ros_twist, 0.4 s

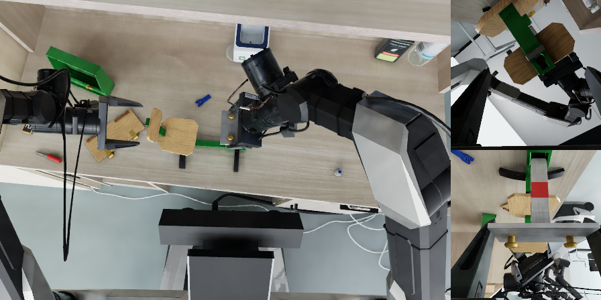R 358 -12 171, 2 50 -87, -100 3 -1, 76. L 366 202 159, 8 -92 -38, 81 -17 57, 83. Camera 152 -2 830, 23 0 -97, 2 -100 0

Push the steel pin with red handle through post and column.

right_twist: {linear: {x: -0.005, y: 0.000, z: -0.012}, angular: {x: 0.01, y: 0.00, z: -0.06}}
right_gripper: {position: 0.035}
left_twist: {linear: {x: 0.000, y: 0.000, z: 0.000}, angular: {x: 0.00, y: 0.00, z: 0.00}}
left_gripper: {position: 0.081}
